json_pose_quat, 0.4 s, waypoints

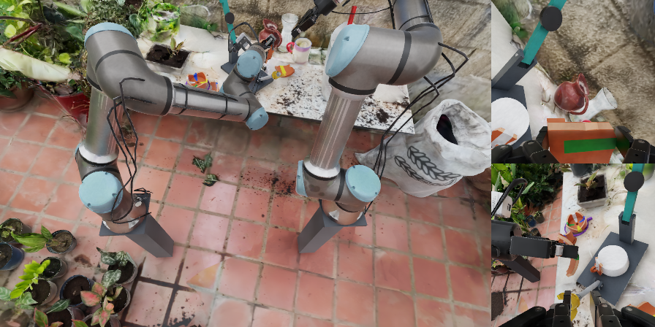R 599 -254 287, -12 66 -74, 93 -19 -31, 25. L 596 -131 225, 86 -24 -45, 17 -69 70, 76. Camera -355 -7 947, 49 -4 -87, -4 -100 2
{"right": {"position": [0.599, -0.254, 0.287], "rotation": [0.322, -0.755, -0.549, -0.157], "gripper": 0.025}, "left": {"position": [0.596, -0.131, 0.225], "rotation": [0.291, 0.809, 0.265, 0.437], "gripper": 0.076}}

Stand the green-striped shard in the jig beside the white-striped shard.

{"right": {"position": [0.597, -0.219, 0.276], "rotation": [0.403, -0.801, -0.431, -0.100], "gripper": 0.024}, "left": {"position": [0.593, -0.128, 0.229], "rotation": [0.290, 0.807, 0.257, 0.445], "gripper": 0.036}}
